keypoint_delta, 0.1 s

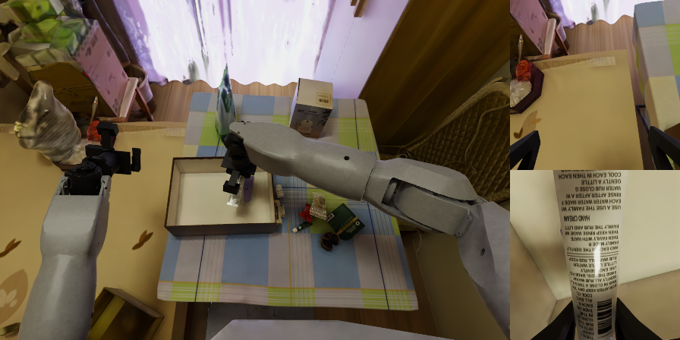R -27 736 378, 0 100 0, -96 0 27, 30. L -380 646 407, -8 62 78, 99 15 -2, 89. Base. Head 0 62. Camera 860, 2 88 47, 100 -2 0

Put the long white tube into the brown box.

R484526496495499502506499498 L500500500495499500504501500
